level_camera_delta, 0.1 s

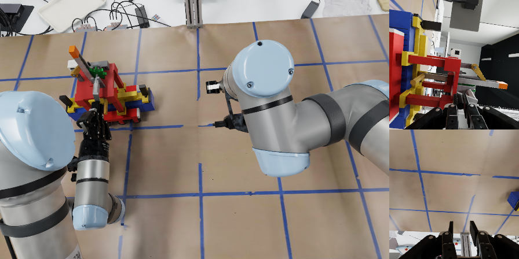R 63 543 361, -4 87 49, -100 1 -10, 32. L -312 605 350, -11 0 99, -14 -99 -2, 13. Camera 797, -5 91 41, 100 6 0

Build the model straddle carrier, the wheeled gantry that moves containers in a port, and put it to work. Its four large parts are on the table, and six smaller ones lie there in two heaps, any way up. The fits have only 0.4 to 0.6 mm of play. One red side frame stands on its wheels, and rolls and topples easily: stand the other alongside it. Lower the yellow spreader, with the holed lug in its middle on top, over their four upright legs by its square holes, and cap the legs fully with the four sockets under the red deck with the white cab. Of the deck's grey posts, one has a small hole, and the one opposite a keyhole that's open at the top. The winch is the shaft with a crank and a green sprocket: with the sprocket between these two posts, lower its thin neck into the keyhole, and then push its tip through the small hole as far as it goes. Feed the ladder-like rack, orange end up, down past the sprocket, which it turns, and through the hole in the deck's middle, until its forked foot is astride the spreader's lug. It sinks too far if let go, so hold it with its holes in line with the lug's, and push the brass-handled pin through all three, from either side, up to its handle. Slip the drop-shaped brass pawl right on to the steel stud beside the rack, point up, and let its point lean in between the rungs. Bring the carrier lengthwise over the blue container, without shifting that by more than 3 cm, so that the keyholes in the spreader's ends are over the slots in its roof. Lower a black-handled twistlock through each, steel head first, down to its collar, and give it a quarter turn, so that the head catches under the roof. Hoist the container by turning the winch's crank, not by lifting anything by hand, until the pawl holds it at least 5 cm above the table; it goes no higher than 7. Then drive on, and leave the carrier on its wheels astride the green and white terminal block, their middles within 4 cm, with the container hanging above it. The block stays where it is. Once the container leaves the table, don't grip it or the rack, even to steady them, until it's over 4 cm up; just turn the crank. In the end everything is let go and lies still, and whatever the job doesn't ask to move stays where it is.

R500500500500500500499 L490496498495500545487
